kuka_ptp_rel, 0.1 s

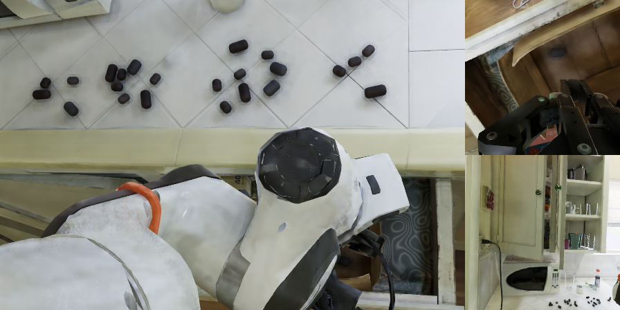R joints -20 16 -20 -147 18 162 -5, 326 -305 -71, 0 0 -100, 78 62 0, 15. Camera 174 -311 711, 38 11 -92, -35 -90 -26

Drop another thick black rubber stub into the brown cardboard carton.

GRIP(3.4)
